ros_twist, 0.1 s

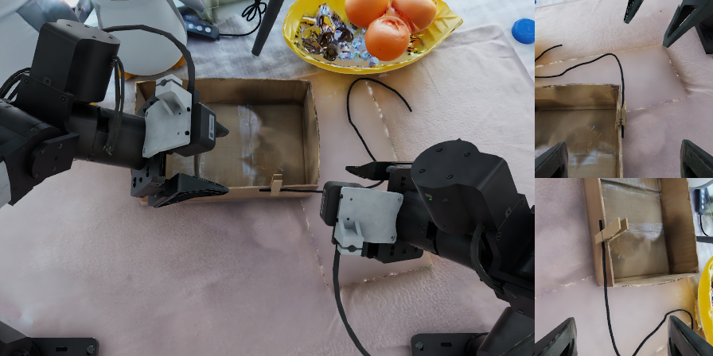R 187 -111 156, 49 50 -72, 85 -8 52, 59. L 222 53 182, 3 -86 -51, -100 -2 -2, 70. Camera -2 25 709, 36 -6 -93, -1 -100 5

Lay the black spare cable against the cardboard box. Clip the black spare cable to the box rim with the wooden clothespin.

finished: true
